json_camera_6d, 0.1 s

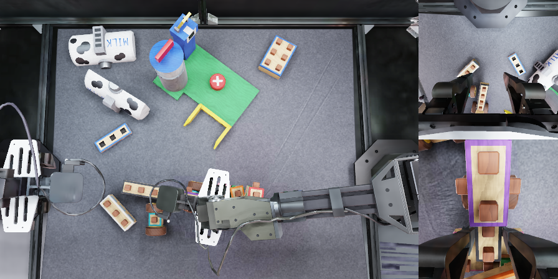R 5 148 753, -5 11 99, 18 -98 12, 31. L -314 85 633, 4 12 99, 0 -99 12, 53. Camera 844, 0 -12 -99
{"right": {"position": [0.005, 0.148, 0.753], "rotation": [-0.983, -0.180, -0.033, 0.175, -0.977, 0.118], "gripper": 0.031}, "left": {"position": [-0.314, 0.085, 0.633], "rotation": [-0.999, 0.005, 0.039, 0.000, -0.993, 0.119], "gripper": 0.053}}

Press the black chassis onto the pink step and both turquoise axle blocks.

{"right": {"position": [0.005, 0.148, 0.752], "rotation": [-0.982, -0.185, -0.042, 0.179, -0.976, 0.124], "gripper": 0.000}, "left": {"position": [-0.312, 0.086, 0.639], "rotation": [-1.000, 0.001, 0.011, 0.000, -0.993, 0.119], "gripper": 0.054}}
